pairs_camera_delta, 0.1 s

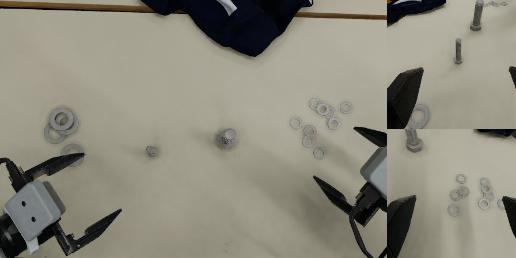R 203 38 610, -60 -49 63, 65 -76 3, 82. L -130 74 581, 74 -43 52, 56 82 -11, 82. Camera 683, 0 -13 -99

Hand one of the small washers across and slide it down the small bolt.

R: position x=+9 y=-16 z=+7 rotation rx=-5.3 ry=+3.9 rz=+1.6 | L: position x=+12 y=-10 z=-4 rotation rx=-1.2 ry=-0.4 rz=+1.0
